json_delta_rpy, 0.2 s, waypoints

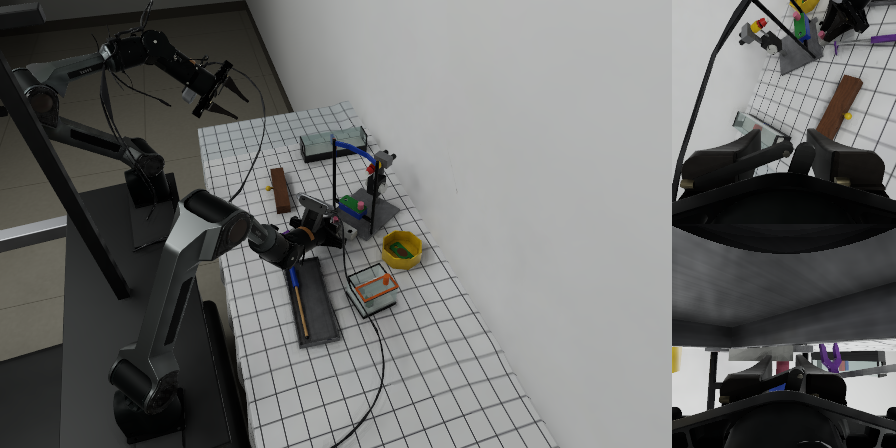R 412 57 29, 68 60 -42, -67 74 -1, 24. L 245 288 246, 72 -21 -67, -69 -37 -62, 40. Camera 199 -694 836, 20 67 -72, 96 -28 0

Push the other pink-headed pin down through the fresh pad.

{"right": {"position": {"x": 4.3, "y": 1.0, "z": 3.9}, "rotation": {"roll": 0.4, "pitch": -0.6, "yaw": -0.4}, "grip": 0.26}, "left": {"position": {"x": 0.1, "y": 0.2, "z": -0.1}, "grip": 0.41}}
